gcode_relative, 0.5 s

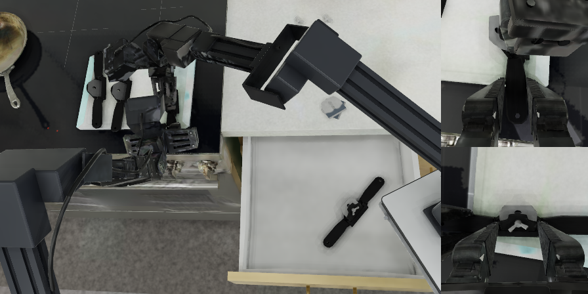R 509 44 41, 7 27 -96, 95 -32 -2, 46. L 447 65 28, 68 -27 -68, -37 -93 0, 24. Camera 2 3 850, 39 -2 -92, -42 -90 -16

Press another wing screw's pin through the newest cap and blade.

T1 G91 G1 X-19.4 Y-43.6 Z29.2 A-1.7 B1.6 C-4.8 S58.0
T2 G91 G1 X0.0 Y0.0 Z0.0 A0.0 B0.0 C0.0 S11.8
